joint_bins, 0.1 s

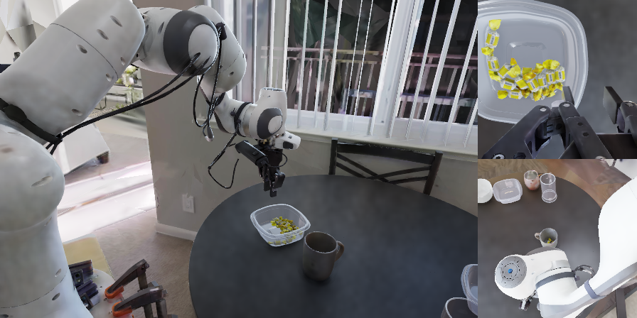R joints 17 51 2 -87 -3 139 30, 675 221 120, 3 -2 -100, 15 99 -1, 37. Camera 55 -484 660, 52 75 -42, 83 -56 2

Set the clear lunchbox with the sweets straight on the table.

128 128 128 127 129 128 128 103
